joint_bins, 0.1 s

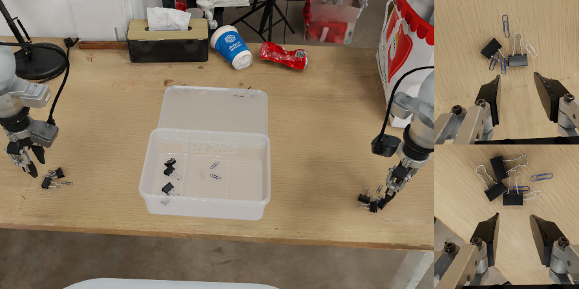R joints 57 69 -147 59 95 -26 -54, 593 -384 53, 0 0 -100, 75 -66 0, 34. L joints -46 -58 115 -45 -43 -9 72, 626 394 57, 0 0 -100, -99 13 0, 34. Camera 8 -15 865, 66 1 -75, 4 -100 1

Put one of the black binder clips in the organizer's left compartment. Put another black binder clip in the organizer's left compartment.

124 128 129 126 129 128 131 89 131 127 128 128 128 128 125 86
